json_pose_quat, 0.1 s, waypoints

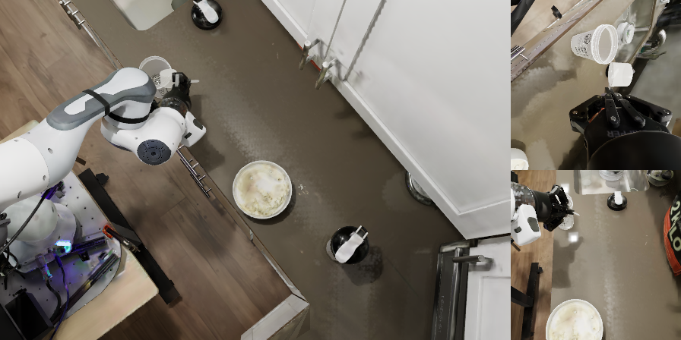R 548 32 184, 51 50 -70, 38 59 71, 3. Camera 382 -466 1548, 12 14 -98, 80 -61 1
{"arm": {"position": [0.548, 0.032, 0.184], "rotation": [0.177, 0.291, 0.874, 0.348], "gripper": 0.003}}

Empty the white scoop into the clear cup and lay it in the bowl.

{"arm": {"position": [0.549, -0.031, 0.190], "rotation": [0.162, 0.357, 0.879, 0.271], "gripper": 0.000}}
